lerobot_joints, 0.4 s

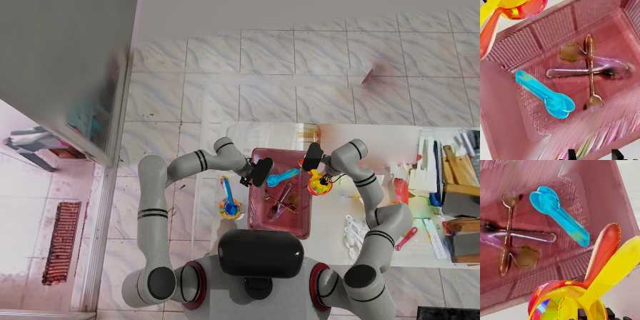R joints 43 93 -95 -85 -134 -109 142, 360 -261 141, 6 -2 -100, 93 -35 7, 23. L joints -78 -90 147 69 88 61 -120, 354 5 125, 4 -25 -97, -86 49 -16, 44. Camera 58 39 1249, 31 1 -95, 2 -100 0
{"right_j1.pos": 43.1, "right_j2.pos": 93.0, "right_j3.pos": -94.9, "right_j4.pos": -85.1, "right_j5.pos": -133.7, "right_j6.pos": -109.5, "right_j7.pos": 142.2, "right_grip.pos": 37, "left_j1.pos": -77.9, "left_j2.pos": -90.2, "left_j3.pos": 147.4, "left_j4.pos": 69.1, "left_j5.pos": 87.6, "left_j6.pos": 60.9, "left_j7.pos": -119.9, "left_grip.pos": 71}

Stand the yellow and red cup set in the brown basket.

{"right_j1.pos": 53.8, "right_j2.pos": 102.6, "right_j3.pos": -99.5, "right_j4.pos": -80.1, "right_j5.pos": -137.8, "right_j6.pos": -109.9, "right_j7.pos": 158.4, "right_grip.pos": 0, "left_j1.pos": -75.6, "left_j2.pos": -90.2, "left_j3.pos": 146.7, "left_j4.pos": 54.2, "left_j5.pos": 79.9, "left_j6.pos": 76.5, "left_j7.pos": -67.0, "left_grip.pos": 72}
